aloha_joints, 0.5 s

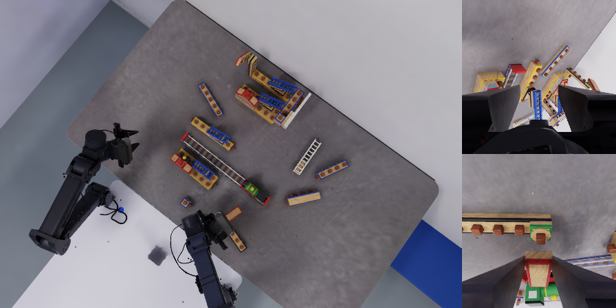R joints 58 85 51 -49 31 74, 207 -122 79, 47 -15 -87, 29 96 -1, 31. L joints 15 47 40 -37 24 76, 265 311 182, 73 -20 -66, 67 43 61, 45. Camera 296 -116 1526, 10 9 -99, 61 -79 -1
[0.257, 0.826, 0.698, -0.646, 0.410, 1.326, 0.51, 1.021, 1.485, 0.893, -0.852, 0.533, 1.295, 0.35]

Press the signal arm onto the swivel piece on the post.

[0.257, 0.826, 0.698, -0.646, 0.410, 1.326, 0.51, 1.032, 1.513, 0.864, -0.798, 0.546, 1.316, 0.00]
